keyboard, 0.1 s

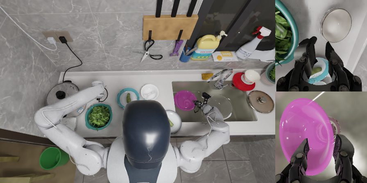R 548 1288 491, -13 75 65, 84 43 -33, 52. L -332 1020 455, -29 92 25, -14 -30 94, 16. Camera 1401, -1 90 43, 100 1 0

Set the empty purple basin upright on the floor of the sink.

R> a1 r15 s4
